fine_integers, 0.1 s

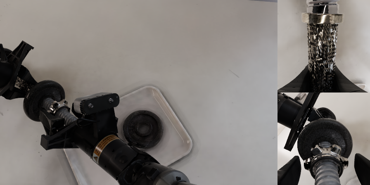R 325 163 107, 55 79 -28, 56 -60 -57, 68. L 396 261 63, 16 -42 -90, 82 -45 35, 23. Camera 92 -18 647, 48 5 -88, 11 -99 0
32494,16308,10749,-19718,-3177,-10404,6847,39556,26147,6308,23451,13049,-935,2268

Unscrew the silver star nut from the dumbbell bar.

32387,16485,10690,-18788,2611,-6132,6830,39562,26148,6317,23437,13057,-938,0
